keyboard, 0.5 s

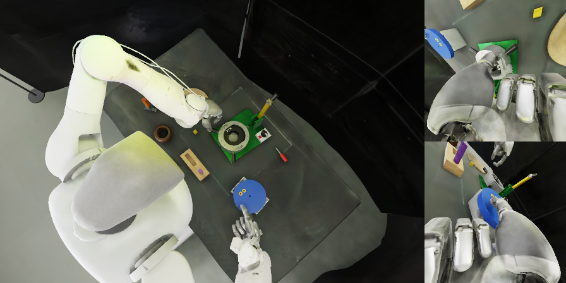R 103 1033 -28, -41 3 91, -1 -100 3, 30, tips -50 -76 198, -46 -113 198, -27 -77 97, -7 -79 92, 11 -87 82. L -17 988 317, -5 96 -27, 43 26 86, 26, tips -47 76 195, -48 112 195, -27 78 99, -5 79 94, 13 85 84. Camera 1119, -2 97 24, 100 2 0

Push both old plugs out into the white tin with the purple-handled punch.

R> a6 r1 s20 z5 thumb -1 1 0 index 0 -1 0 L> x1
